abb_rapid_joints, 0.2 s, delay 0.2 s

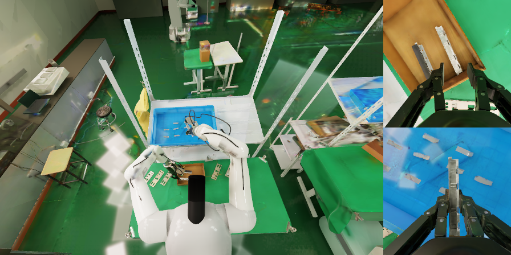R joints 140 -82 -89 60 -101 -69 121, 669 -17 377, 64 19 -75, 39 -92 10, 15. L joints -115 65 89 -56 75 81 7, 397 96 100, -10 -32 -94, -83 55 -10, 41. Camera -98 9 1373, 62 -3 -78, -9 -99 -3
T_ROB_R: MoveAbsJ [140.0,-81.7,-88.6,60.4,-101.1,-69.0,121.4], vmax, fine, tool0;
T_ROB_R: g_MoveTo 15.2;
T_ROB_L: MoveAbsJ [-114.9,64.6,89.5,-55.9,74.6,80.9,7.3], vmax, fine, tool0;
T_ROB_L: g_MoveTo 40.7;

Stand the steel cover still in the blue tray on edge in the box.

T_ROB_R: MoveAbsJ [144.5,-71.6,-85.3,78.9,-95.8,-73.1,122.1], vmax, fine, tool0;
T_ROB_R: g_MoveTo 0.0;
T_ROB_L: MoveAbsJ [-116.1,65.1,90.0,-54.1,77.2,83.5,25.1], vmax, fine, tool0;
T_ROB_L: g_MoveTo 50.1;
